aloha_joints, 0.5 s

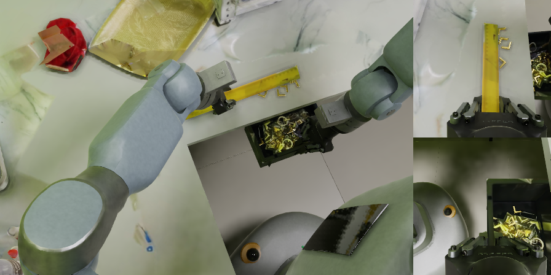R joints 33 23 -131 119 55 -10 10, 228 -236 -74, 19 34 -92, 88 -47 0, 10. L joints 156 85 -92 -74 -46 14 33, 427 -211 15, -8 -51 -86, -88 44 -18, 31. Camera 190 147 978, 21 -23 -95, -75 -66 0
[2.721, 1.490, -1.609, -1.285, -0.802, 0.250, 0.579, 0.30, 0.571, 0.393, -2.280, 2.073, 0.952, -0.166, 0.182, 0.10]

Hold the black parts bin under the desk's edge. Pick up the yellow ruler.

[2.709, 1.419, -1.603, -1.434, -0.779, 0.277, 0.539, 0.00, 0.571, 0.393, -2.280, 2.073, 0.952, -0.166, 0.182, 0.00]
